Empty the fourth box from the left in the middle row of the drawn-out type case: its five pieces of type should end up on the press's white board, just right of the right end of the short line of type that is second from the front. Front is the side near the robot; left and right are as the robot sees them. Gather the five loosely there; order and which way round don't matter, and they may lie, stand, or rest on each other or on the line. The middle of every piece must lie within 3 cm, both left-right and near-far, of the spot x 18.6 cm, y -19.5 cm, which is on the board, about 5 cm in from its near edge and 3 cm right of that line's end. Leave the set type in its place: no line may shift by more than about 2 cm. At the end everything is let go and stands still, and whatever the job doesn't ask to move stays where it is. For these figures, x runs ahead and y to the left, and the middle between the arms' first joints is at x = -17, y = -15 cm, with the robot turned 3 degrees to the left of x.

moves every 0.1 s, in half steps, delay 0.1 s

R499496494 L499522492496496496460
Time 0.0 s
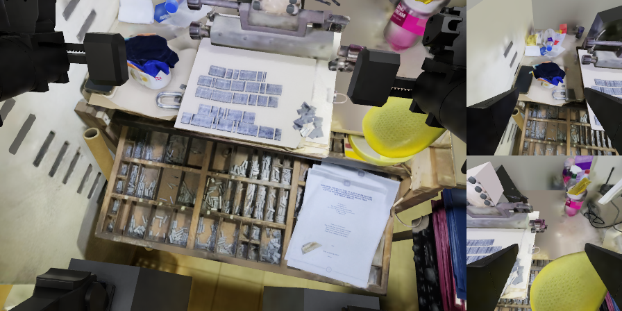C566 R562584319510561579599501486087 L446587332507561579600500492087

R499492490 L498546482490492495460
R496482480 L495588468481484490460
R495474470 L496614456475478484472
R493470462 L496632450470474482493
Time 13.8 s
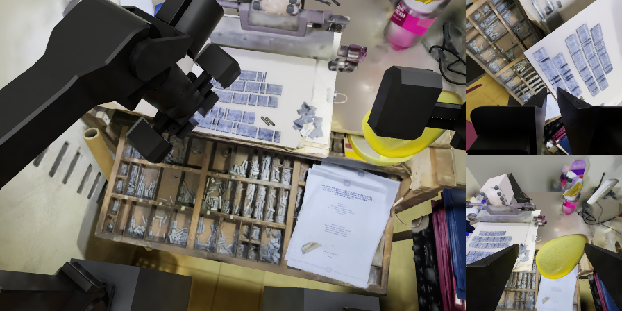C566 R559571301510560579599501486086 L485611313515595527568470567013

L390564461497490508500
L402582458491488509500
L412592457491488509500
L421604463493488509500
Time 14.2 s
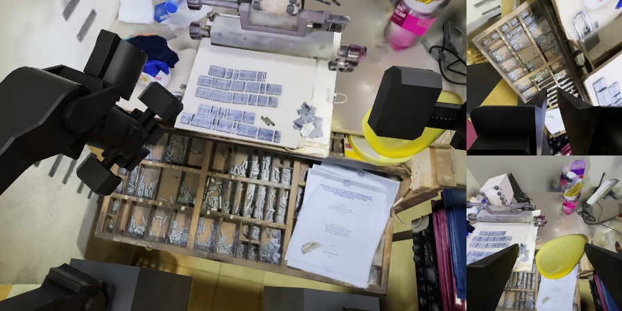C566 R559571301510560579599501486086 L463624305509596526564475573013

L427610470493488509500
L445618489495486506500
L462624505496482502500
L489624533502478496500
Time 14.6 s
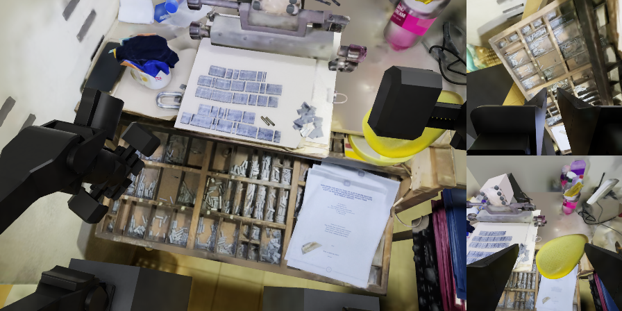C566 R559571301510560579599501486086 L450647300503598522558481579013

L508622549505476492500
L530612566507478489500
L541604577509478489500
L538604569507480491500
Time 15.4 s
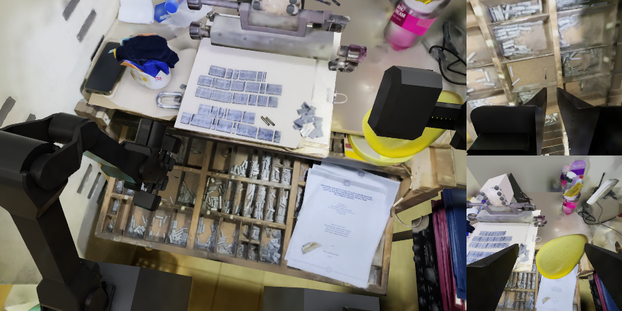C566 R559571301510560579599501486086 L458691319505596529534471590013

L503544506
L500520504
L500506504
hold
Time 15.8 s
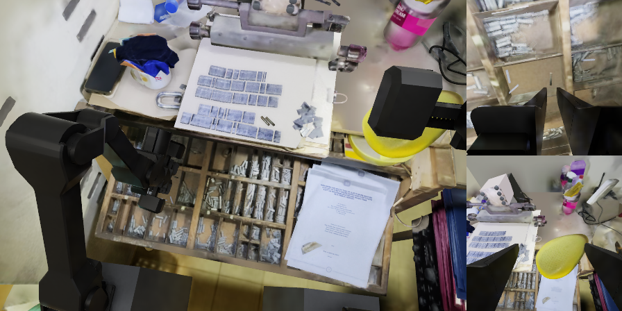C566 R559571301510560579599501486086 L458699320505596529534471590013

hold
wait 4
L500508502
L499516506498498500500
L500512504
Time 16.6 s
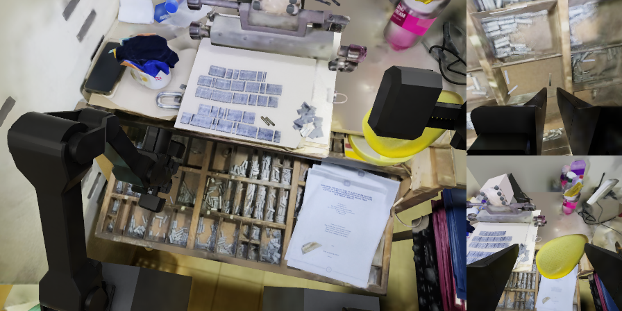C566 R559571301510560579599501486086 L458700320505596529534471590013

L500512504
L502516504
L500510504
L500510504
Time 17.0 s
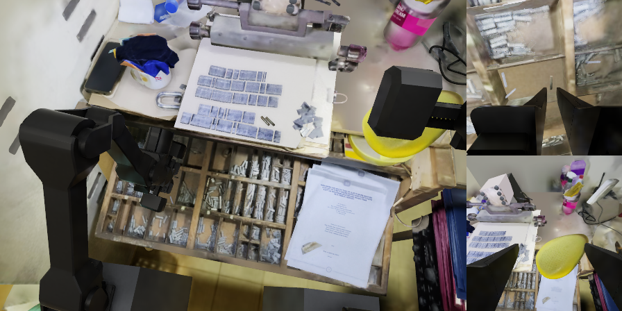C566 R559571301510560579599501486086 L458702321504596528534472590013

L501514508
L503520506
L503518506
L503518506
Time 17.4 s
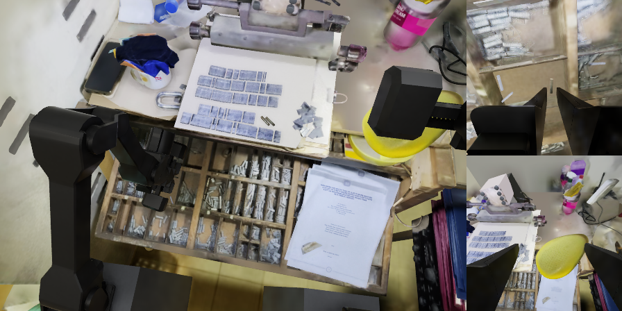C566 R559571301510560579599501486086 L459705322504596528534472590013

L501516506
L500514504
L500510502
L502506502
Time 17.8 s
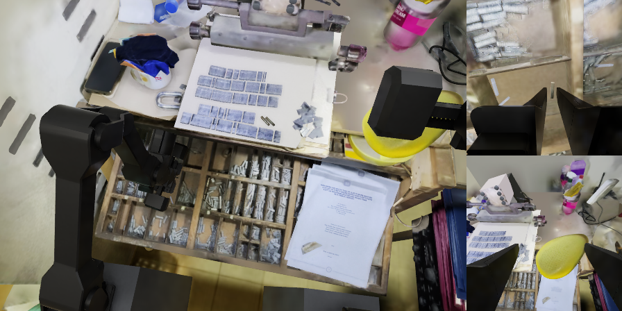C566 R559571301510560579599501486086 L459708323504596528534472590013

L500502500
hold
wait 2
L500500502500500500487
L500500500500500500487
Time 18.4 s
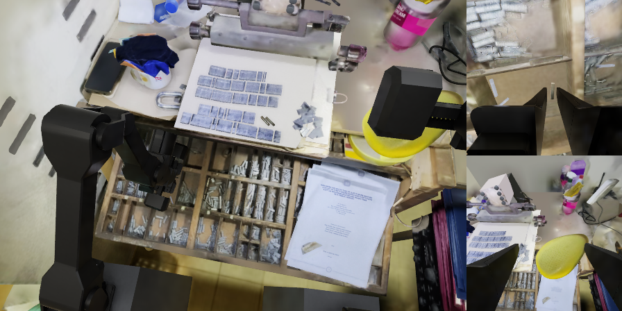C566 R559571301510560579599501486086 L459709323504596528534472590008

hold
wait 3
L500498498
L500492498
L499476494
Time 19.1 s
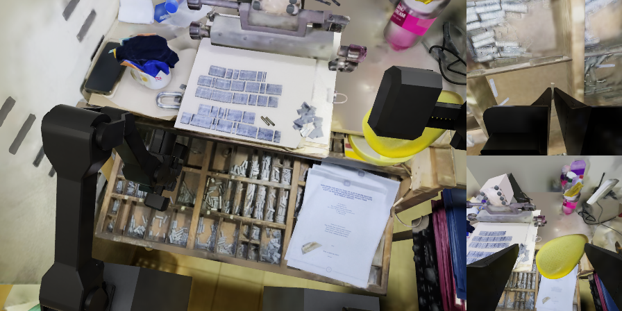C566 R559571301510560579599501486086 L459709323504596528534472590002

L497464488
L497456484
L495454484
L497472490
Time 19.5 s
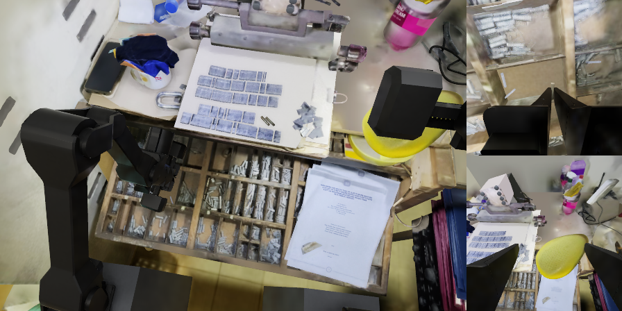C566 R559571301510560579599501486086 L458701321505596528534472590002

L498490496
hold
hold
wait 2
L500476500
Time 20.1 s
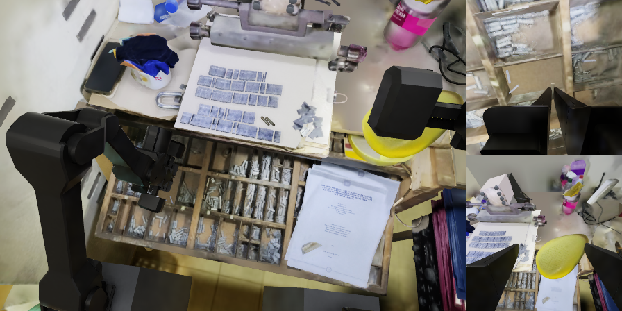C566 R559571301510560579599501486086 L458699320504596528534472590002

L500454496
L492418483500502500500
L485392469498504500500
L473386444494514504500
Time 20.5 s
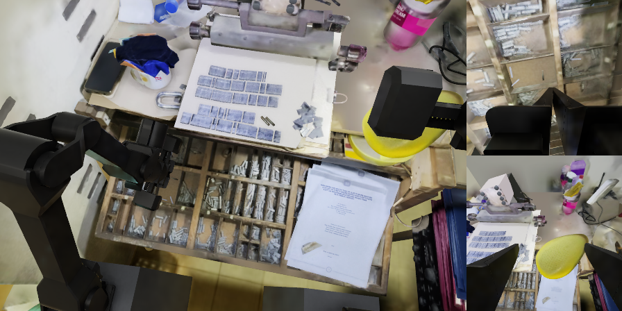C566 R559571301510560579599501486086 L457687318504596529534471590000

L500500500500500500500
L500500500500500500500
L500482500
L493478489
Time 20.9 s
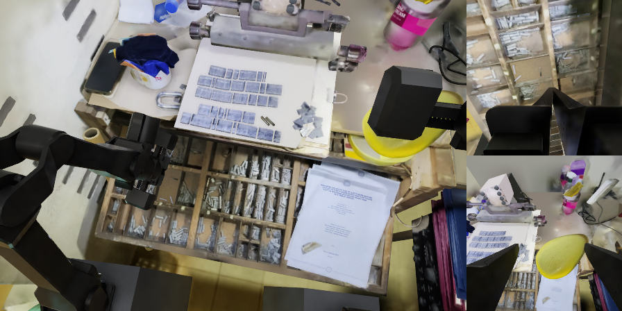C566 R559571301510560579599501486086 L456679316505596528536472589000

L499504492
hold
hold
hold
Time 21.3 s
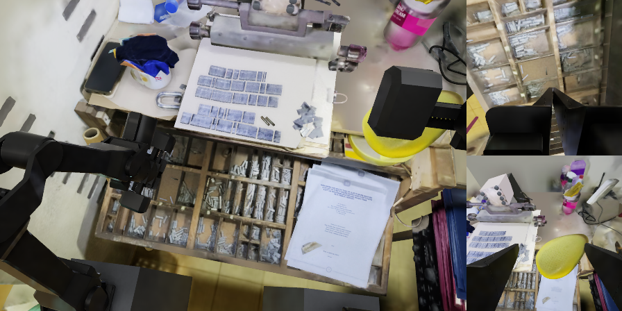C566 R559571301510560579599501486086 L455678314504596527537473589000

hold
L502516502500498500514
L503534506498496500510
L507558511498492498509
L509576517500488496495
L509574515500488496500
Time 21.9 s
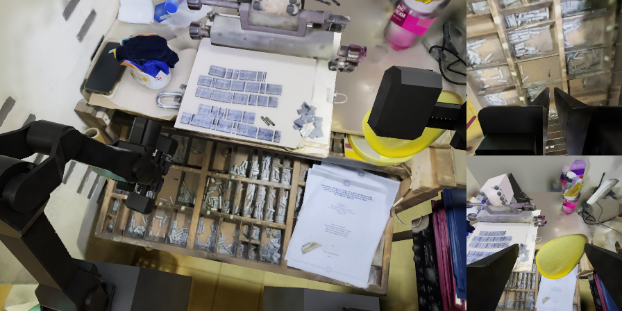C566 R559571301510560579599501486086 L456687315504597525534475591008

L507564513500490498500
L505546510
L504532506500496500500
L503514506
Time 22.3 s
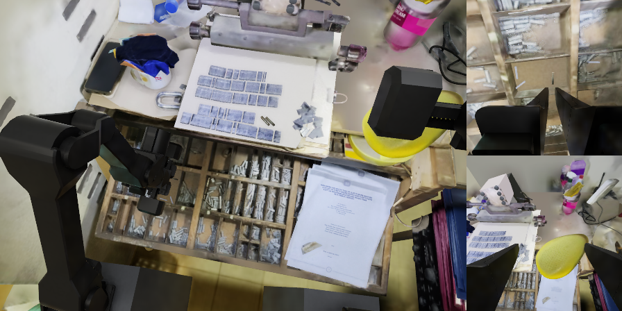C566 R559571301510560579599501486086 L457698317504597525528475593009

L500504504
hold
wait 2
L501506506
L503510514
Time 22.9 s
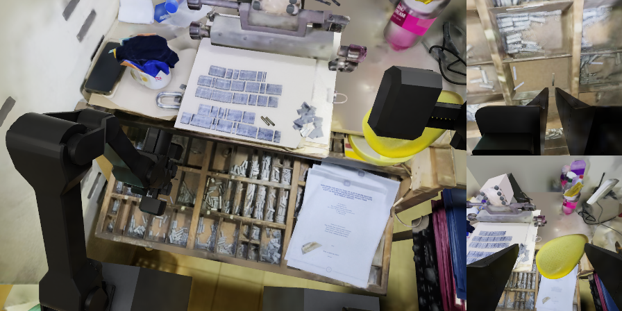C566 R559571301510560579599501486086 L458700318504597525527475593009

L503510514502502498500
L503512512
L503516508
L502512502
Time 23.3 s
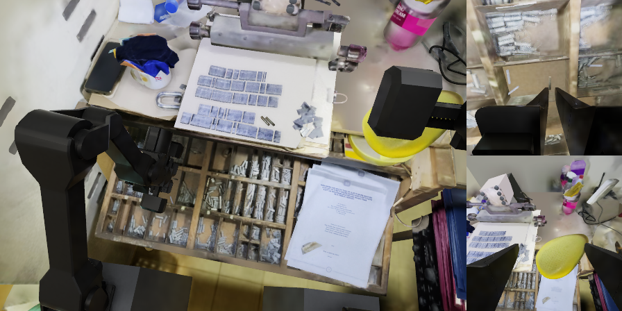C566 R559571301510560579599501486086 L458702320504596526528474592009

L500512502
L503516506
L502512504
L502510504
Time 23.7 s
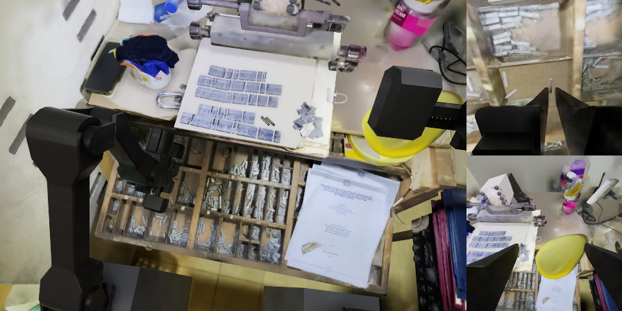C566 R559571301510560579599501486086 L458705321504596526528474592009

L500514502
L503516506
L501516506
L503514506
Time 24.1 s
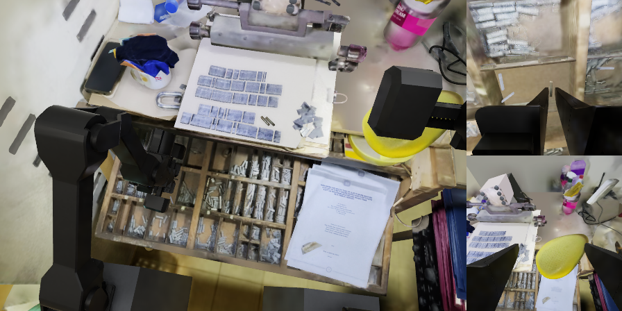C566 R559571301510560579599501486086 L458707322504596526528474592009

L501510506
L500504502
hold
hold
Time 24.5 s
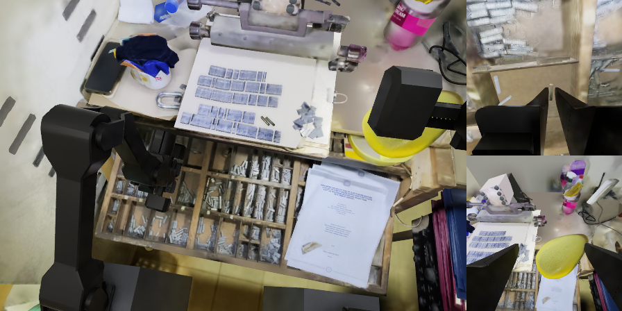C566 R559571301510560579599501486086 L458709322504596526528474592009

hold
hold
L502500500500500500491
L500500500498500500491
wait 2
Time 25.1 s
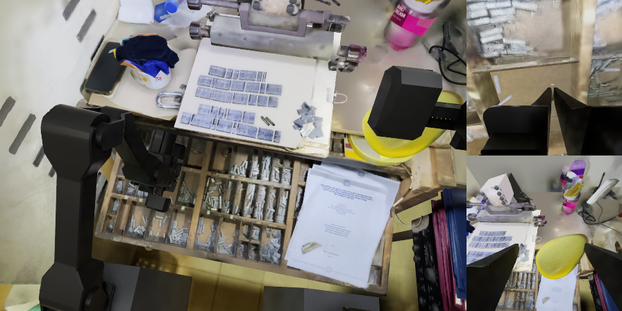C566 R559571301510560579599501486086 L458709322504597526528474593002

hold
L502498498
L502494496
L499476492
L497464488
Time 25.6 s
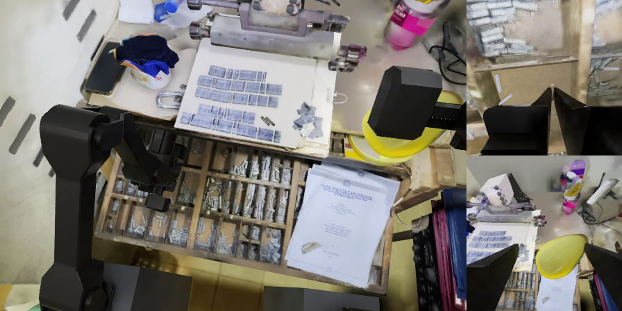C566 R559571301510560579599501486086 L459708322504597526528474592002

L497454486
L495454486
L497472492
L500490498
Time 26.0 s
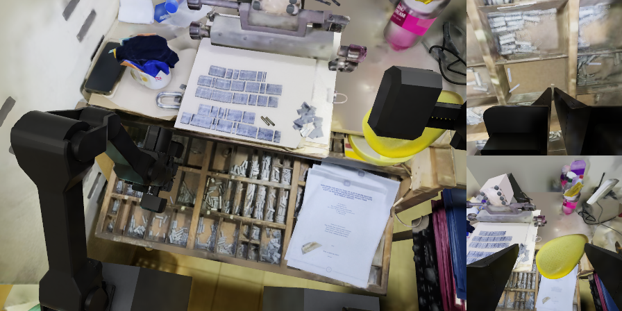C566 R559571301510560579599501486086 L458700319504597526528474592002

hold
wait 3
L498478498
L500454496
L492418481500502500499
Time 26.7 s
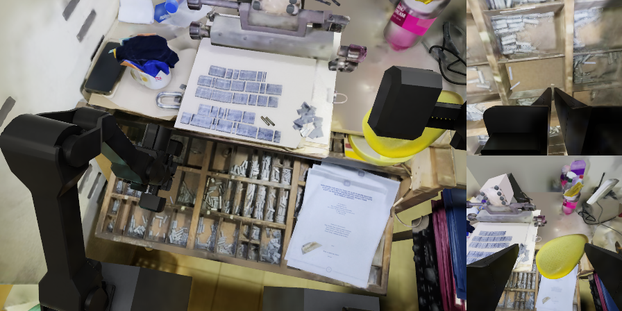C566 R559571301510560579599501486086 L458696319504597526528474592002

L485392467500504502499
L475390438497516506499
L465398419493528511499
L467398415491532513499
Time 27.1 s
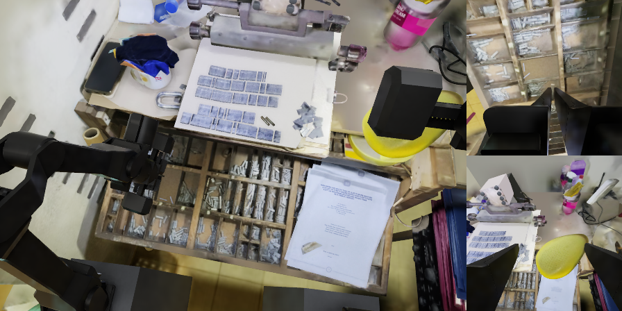C566 R559571301510560579599501486086 L454676311504597525535476591002

L471390420493532511499
L493380444497528508499
L513370469498526504499
L538366501504520500499
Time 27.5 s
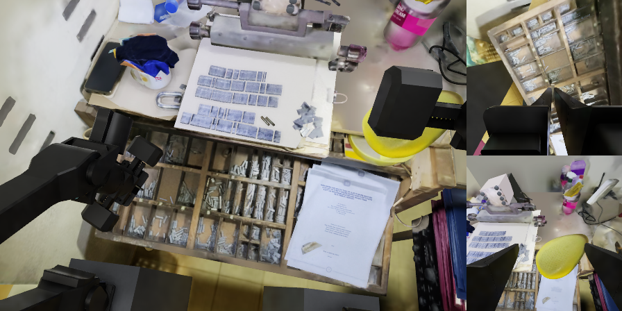C566 R559571301510560579599501486086 L451653298503598520555482582002

L552372518508516495499
L563380535509514493499
L568384544509512493499
L580398545507512493499
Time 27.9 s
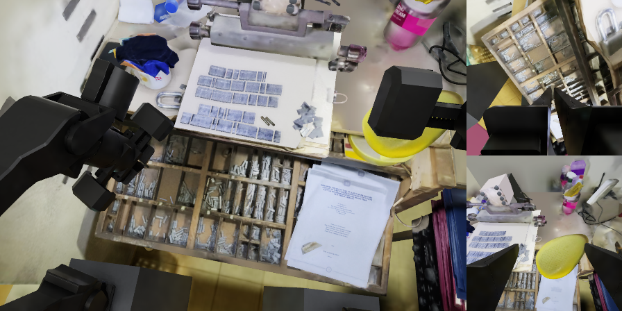C566 R559571301510560579599501486086 L461628303508597524563477574002

L590406547507512493499
L606428545501510494499
L618444542498508496499
L629478535492506497499
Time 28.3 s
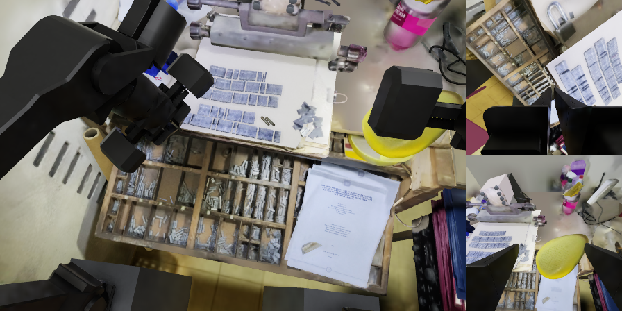C566 R559571301510560579599501486086 L481612313514596526568472568002

L633500529492506497499
L631520527490504497499
L629526525490504497499
L604538519492504499499
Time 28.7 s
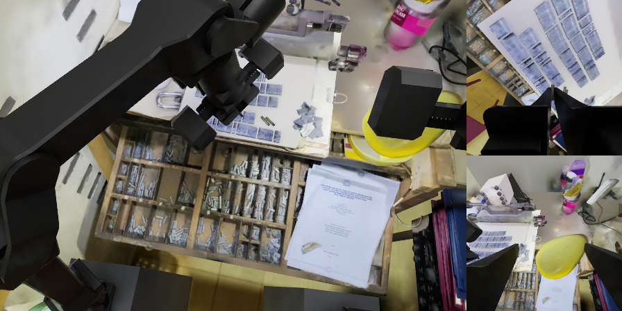C566 R559571301510560579599501486086 L507613319516597520570475567002

L582544517
L545542514
L523536510
L506520505
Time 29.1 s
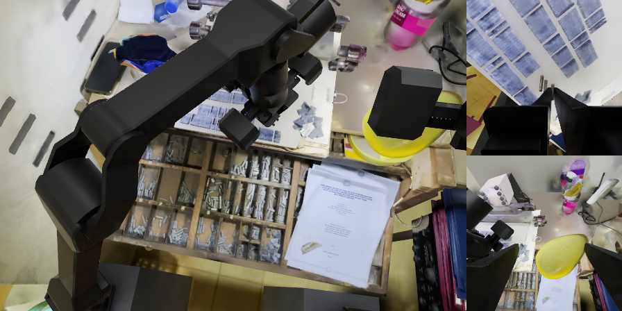C566 R559571301510560579599501486086 L521621322516597516570477567002

L504508502
hold
hold
hold
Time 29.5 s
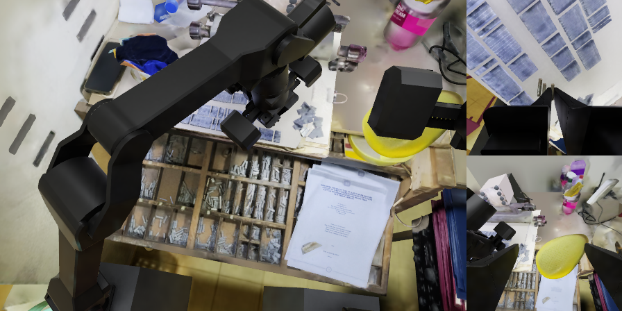C566 R559571301510560579599501486086 L522623322516597516570477567002

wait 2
L500500500500500500514
L498498500500500498509
L490480495500500498507
L479466490500500500495
L440454481504502502500
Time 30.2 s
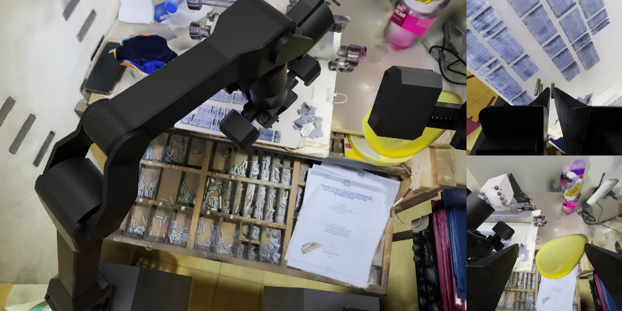C566 R559571301510560579599501486086 L520621322516597516570477568007

L406452476508504503500
L379464474510504503500
L371474473512504503500
L367494471512504503500
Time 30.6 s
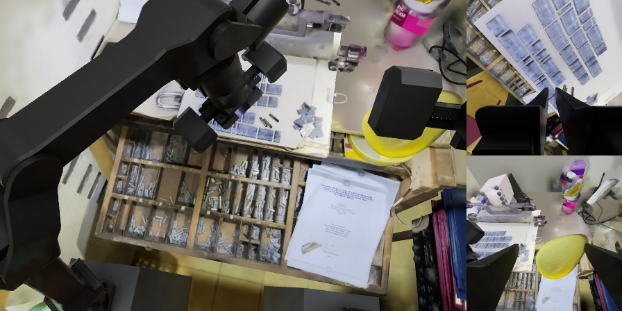C566 R559571301510560579599501486086 L501612317516597521572474565009

L369506471514504503500
L373532471505506508500
L377548470495508512500
L387570471489508517500
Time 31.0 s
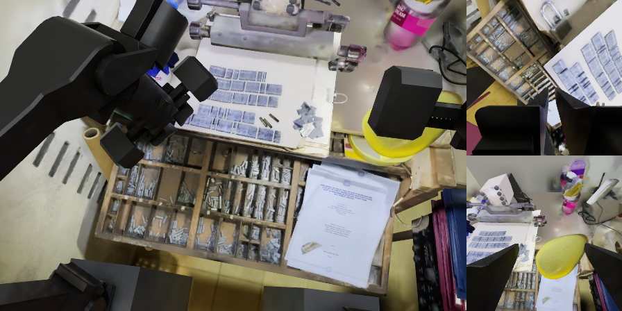C566 R559571301510560579599501486086 L475614311513596526575474561009

L395584473489508517500
L414602475489510517500
L424610480489510515500
L449624486493514511500
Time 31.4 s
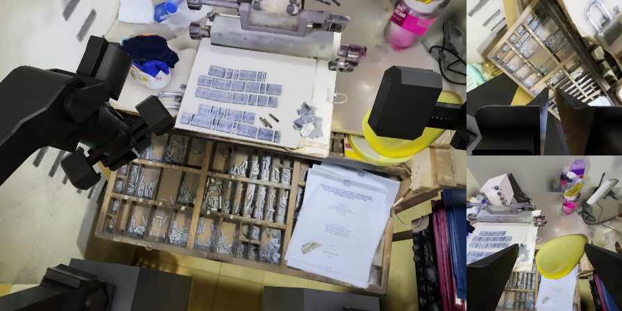C566 R559571301510560579599501486086 L456632305504598517581486557009

L465630493499516506500
L490636501500520504500
L506634505502520502500
L519632510502520500500
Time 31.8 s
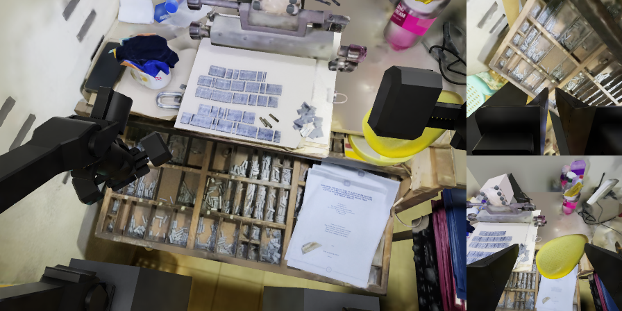C566 R559571301510560579599501486086 L450658304502599515587491548009

L525632512502520500500
L523630510502518500500
L521628508502516498500
L513608507502508498500
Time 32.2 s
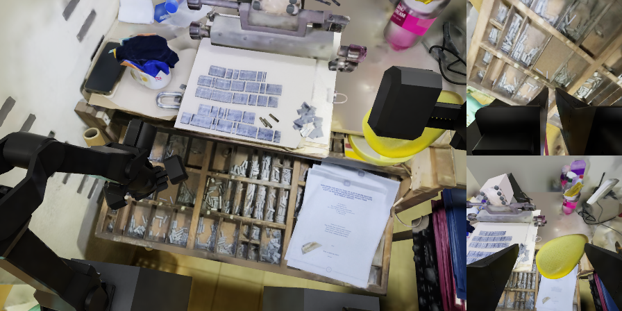C566 R559571301510560579599501486086 L454684306504599516593490536009

L506590505
L503562506
L502542502
L502518502
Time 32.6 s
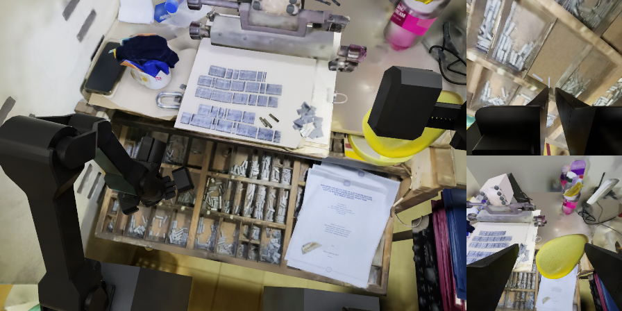C566 R559571301510560579599501486086 L455700306506598516593489534009

L500506500
hold
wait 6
L500506502
L504514504502502500500
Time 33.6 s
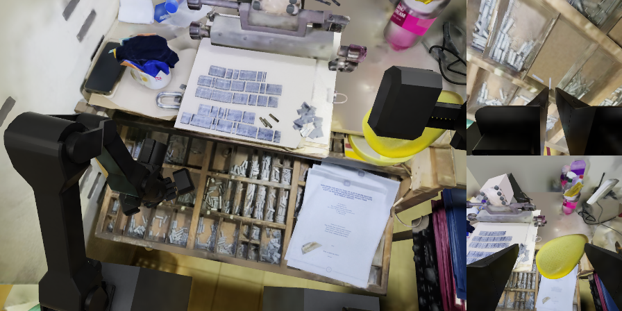C566 R559571301510560579599501486086 L455702306506598516593489534009

L503512506
L503512506
L502516504
L500512504
